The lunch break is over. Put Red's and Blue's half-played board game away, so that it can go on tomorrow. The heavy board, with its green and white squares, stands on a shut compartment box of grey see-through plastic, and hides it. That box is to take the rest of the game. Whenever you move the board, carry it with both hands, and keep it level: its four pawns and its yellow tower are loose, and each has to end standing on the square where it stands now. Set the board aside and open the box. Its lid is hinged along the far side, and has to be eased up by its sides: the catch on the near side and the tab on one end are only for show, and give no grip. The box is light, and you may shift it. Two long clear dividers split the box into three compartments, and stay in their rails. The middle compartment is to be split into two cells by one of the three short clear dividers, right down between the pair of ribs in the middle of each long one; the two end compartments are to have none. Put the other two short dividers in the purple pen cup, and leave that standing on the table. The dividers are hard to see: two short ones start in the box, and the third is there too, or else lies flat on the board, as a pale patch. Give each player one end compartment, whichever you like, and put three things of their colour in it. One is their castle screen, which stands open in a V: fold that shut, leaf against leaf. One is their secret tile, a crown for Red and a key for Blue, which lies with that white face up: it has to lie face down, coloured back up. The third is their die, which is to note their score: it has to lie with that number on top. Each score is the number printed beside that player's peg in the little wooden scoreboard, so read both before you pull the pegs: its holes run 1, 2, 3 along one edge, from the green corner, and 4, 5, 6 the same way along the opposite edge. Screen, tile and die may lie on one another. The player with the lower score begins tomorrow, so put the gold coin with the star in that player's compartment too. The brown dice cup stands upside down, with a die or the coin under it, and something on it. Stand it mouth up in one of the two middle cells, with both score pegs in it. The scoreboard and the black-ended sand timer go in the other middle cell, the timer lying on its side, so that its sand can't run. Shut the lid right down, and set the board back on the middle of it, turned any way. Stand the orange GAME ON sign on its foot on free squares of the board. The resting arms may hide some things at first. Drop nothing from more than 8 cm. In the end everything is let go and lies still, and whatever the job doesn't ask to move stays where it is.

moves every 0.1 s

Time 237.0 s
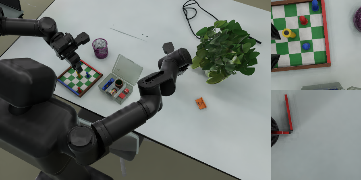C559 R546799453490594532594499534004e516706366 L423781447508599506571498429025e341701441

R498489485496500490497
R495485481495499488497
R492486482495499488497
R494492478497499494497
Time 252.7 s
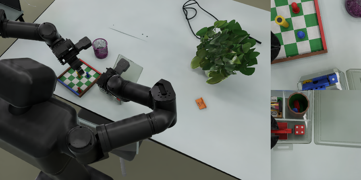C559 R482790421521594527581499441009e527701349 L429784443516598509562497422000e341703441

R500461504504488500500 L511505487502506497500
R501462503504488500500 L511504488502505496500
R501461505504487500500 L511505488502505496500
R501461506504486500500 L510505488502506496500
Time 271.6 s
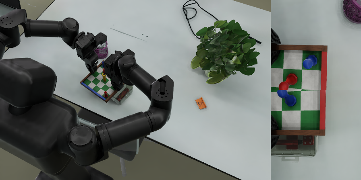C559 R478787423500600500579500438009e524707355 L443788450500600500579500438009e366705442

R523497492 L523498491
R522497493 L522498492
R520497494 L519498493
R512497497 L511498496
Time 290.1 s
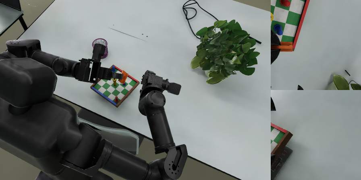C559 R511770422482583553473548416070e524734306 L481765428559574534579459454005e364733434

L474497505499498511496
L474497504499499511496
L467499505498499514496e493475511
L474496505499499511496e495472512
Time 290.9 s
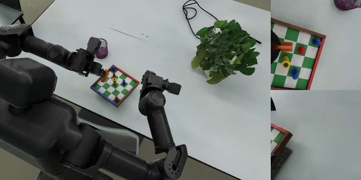C559 R511770422482583553473548416070e524734306 L459767432527591532591487460005e362717440

L495511503501499507496
L498514498499499507496e512485502
L498511499499499506496e511482503
L499507502500500504496
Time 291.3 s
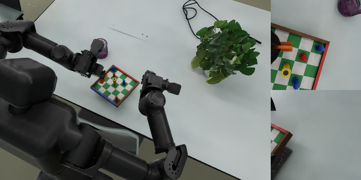C559 R511770422482583553473548416070e524735306 L458771432519593532592494461005e365711441

Re498504501 L499507501500500503496
Re498504501 L499507499500500503496e508484501
L499507498500500504496e510479501
L499505502501500504496
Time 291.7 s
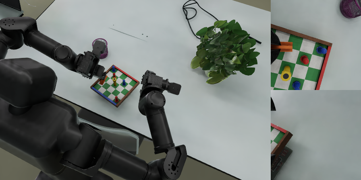C559 R511770422482583553473548416070e524735306 L458774432515594531592498461005e368707441

L500504501
L499503499e504489500
L500501498e503489500
hold
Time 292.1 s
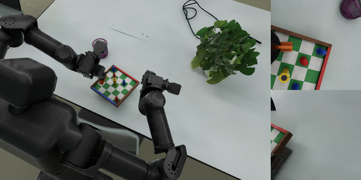C559 R511770422482583553473548416070e524735306 L458774433514594532592499462005e369704441

L500501498
L499501498
L500501498
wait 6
L499508499
L499514499
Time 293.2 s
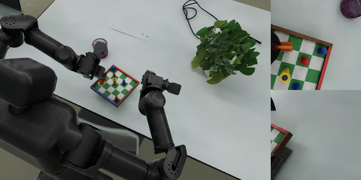C559 R511770422482583553473548416070e524735306 L458776432514594532592499461005e370704441

L499517498e506493499
L499514499e508487499
L498508503
L499507501
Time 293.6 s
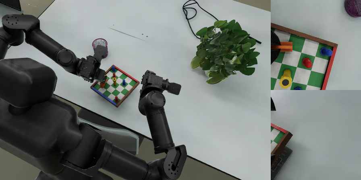C559 R511770422482583553473548416070e524735306 L457781432514594531592499461005e371701441

L500507500
L500508500e507490499
L500509500e508488499
L499504503
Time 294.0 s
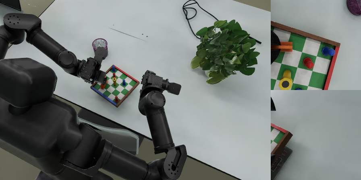C559 R511770422482583553473548416070e524735306 L458784431514594531592499461005e373699441

L499503501
hold
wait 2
L499501501500500501514
L499501501500500501512
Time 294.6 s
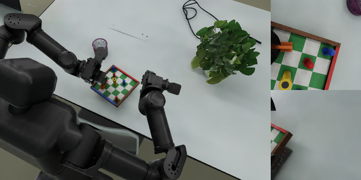C559 R511770422482583553473548416070e524735306 L458785431513594531592500461009e373699441

L499501500500499500509
L500500500
hold
hold
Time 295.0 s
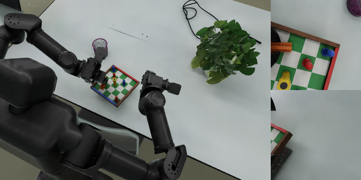C559 R511770422482583553473548416070e524735306 L458785432513594531593500462015e373698441

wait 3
L498481497
L497463494
L493453499
L486455502
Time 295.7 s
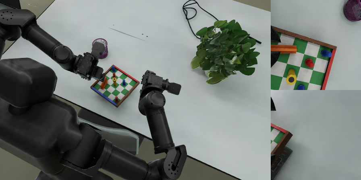C559 R511770422482583553473548416070e524735306 L454772430513594531592500462015e369693441

L483455504
L484455504e476472499
L491472503e486481498
L498489503
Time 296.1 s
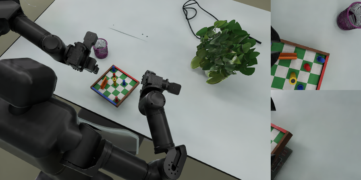C559 R511770422482583553473548416070e524735306 L449759431513594531592500462015e362685441

hold
hold
hold
R508490493500500500525 L492497504500500500540
R514482488500500500525 L487496507500500500540
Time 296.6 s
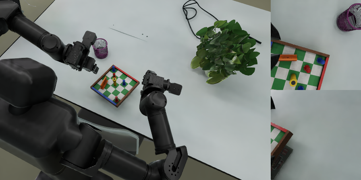C559 R513768420481583553473547416080e524734305 L447758432513594531592500462033e360685441

R517480489500500499520 L487496507500500500540
R509489494500500499509 L492497503500500500540
R508491495 L494498503500500500540
R507491494 L493498503500500500529e493490498
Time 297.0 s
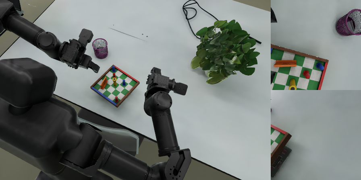C559 R517763417482583553473548416095e526730302 L444757434513594531592500461083e355684441

R508490494 L493498503500500500516e493489498
R506492495 L494497504501500500506
R505494496 L496498503
R504495497 L497499502
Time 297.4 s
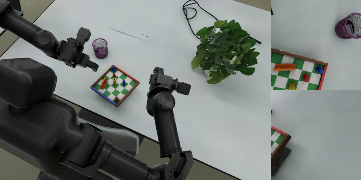C559 R520760416482583553474548416095e526728300 L442756435513594532592500462094e353682441

R504496497 L497499501
R504496497 L497499501
R504496497 L497499502
R503496498 L497499502
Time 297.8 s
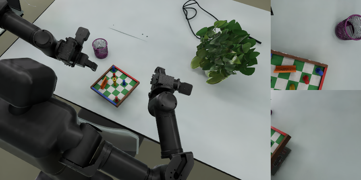C559 R521758415482583553474548416095e526727299 L440756435513594532592500462094e352682440

R502497499
hold
hold
hold
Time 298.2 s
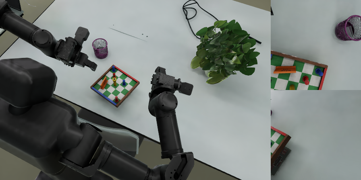C559 R521758414482583553473548416095e527727299 L440756436513594532592500462094e351681440

hold
hold
hold
hold
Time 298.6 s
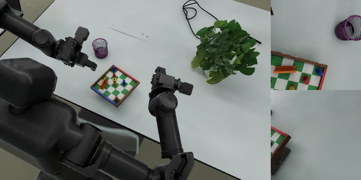C559 R521758414482583553474548416095e527727299 L440756436513594532592500462094e351681440

hold
hold
hold
hold
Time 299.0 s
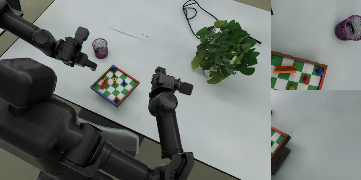C559 R521758414482583553474548416095e527727299 L440756436513594532592500462094e351681440

done
